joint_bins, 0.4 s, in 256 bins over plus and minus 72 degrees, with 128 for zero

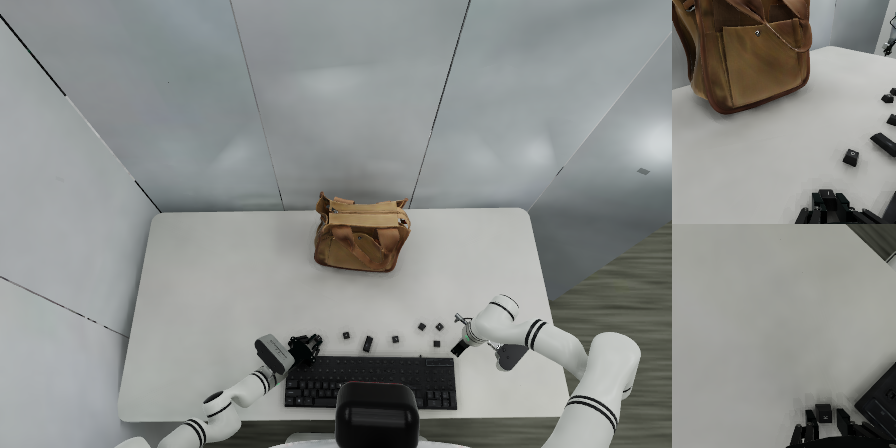R joints 46 77 -151 -82 -107 -60 2, 301 -258 25, 0 0 -100, -73 69 0, 25. L joints 0 -91 145 79 177 -10 153, 307 127 17, 59 -57 -57, -70 -72 1, 16. Camera 67 53 1246, 43 2 -90, 2 -100 -1

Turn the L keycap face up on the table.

127 129 128 129 127 129 129 4 125 129 133 126 103 126 150 117
